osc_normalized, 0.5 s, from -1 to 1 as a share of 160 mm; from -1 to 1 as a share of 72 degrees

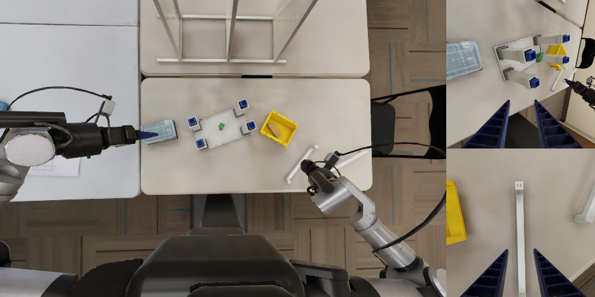R 238 -430 79, 31 -25 -92, -63 -78 0, 39. L 358 220 269, 20 -65 -73, 7 -74 67, 38. Camera 299 0 849, 2 -4 -100, 0 -100 4

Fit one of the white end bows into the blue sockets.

[0.101, -0.078, -0.292, 0.000, 0.000, 0.000, 0.23, 0.000, 0.000, 0.000, 0.000, 0.000, 0.000, 0.23]
